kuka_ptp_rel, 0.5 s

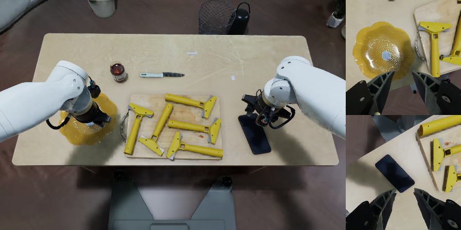R joints 18 -47 -44 -81 -4 -34 53, 473 -270 113, 1 0 -100, 37 93 0, 39. L joints -16 -33 35 -97 -139 59 39, 409 274 113, 1 0 -100, -27 -96 0, 39. Camera 154 11 851, 38 1 -93, 6 -100 2

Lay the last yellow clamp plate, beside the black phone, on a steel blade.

R: GRIP(38.4)
L: PTP_REL {A1 -5.09, A2 -1.43, A3 7.76, A4 1.01, A5 3.42, A6 -1.22, A7 -7.53}
L: GRIP(38.7)
